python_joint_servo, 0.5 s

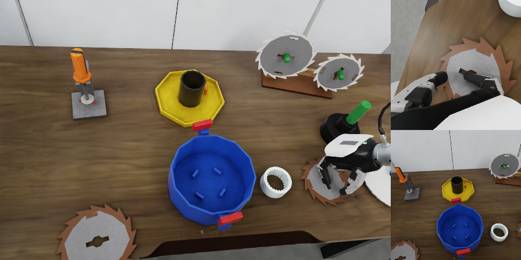R joints -83 -66 131 -18 12 13 -4, 319 -309 17, -44 4 -89, 81 43 -39, 27, tips -5 118 183, -5 164 178, -14 122 115, -33 124 111, -52 127 109. L joints 39 50 -30 -41 -123 -10 43, 209 268 5, 95 -30 0, 0 -2 -100, 3, tips 9 133 173, 7 154 171, 17 124 114, 36 124 110, 55 128 108. Camera 84 181 724, 50 -20 -84, -16 -98 14
right.servo_j([-1.441, -1.150, 2.289, -0.318, 0.211, 0.230, -0.066])
right.gripper.move(0.027)
right.move_thumb(-0.005, 0.118, 0.183)
right.move_index(-0.005, 0.164, 0.178)
right.move_middle(-0.014, 0.122, 0.115)
right.move_ring(-0.033, 0.124, 0.111)
right.move_little(-0.052, 0.127, 0.109)
left.servo_j([0.688, 0.877, -0.532, -0.717, -2.148, -0.176, 0.753])
left.gripper.move(0.003)
left.move_thumb(0.009, 0.133, 0.173)
left.move_index(0.007, 0.154, 0.171)
left.move_middle(0.017, 0.124, 0.114)
left.move_ring(0.036, 0.124, 0.110)
left.move_little(0.055, 0.128, 0.108)

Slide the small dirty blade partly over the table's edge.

right.servo_j([-1.388, -1.236, 2.295, -0.484, 0.140, 0.331, -0.082])
right.gripper.move(0.033)
right.move_thumb(-0.005, 0.119, 0.183)
left.servo_j([0.714, 0.838, -0.466, -0.713, -2.142, -0.119, 0.787])
left.gripper.move(0.000)
